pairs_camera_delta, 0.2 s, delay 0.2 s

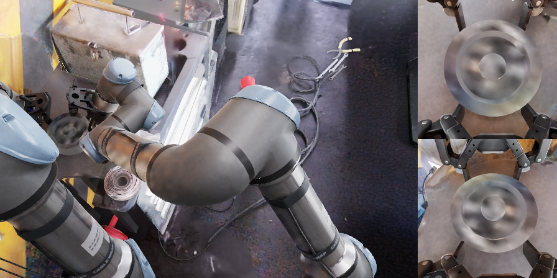R -387 -26 1013, -53 48 70, -16 -87 47, 88. L -501 -10 1002, 18 44 88, 16 87 -47, 88. Camera 1805, 2 -48 -88

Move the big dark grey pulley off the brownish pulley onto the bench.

R: position x=+7 y=+0 z=+1 rotation rx=+0.0 ry=-0.5 rz=+0.0 | L: position x=-7 y=+2 z=-1 rotation rx=+0.0 ry=+0.3 rz=-0.2
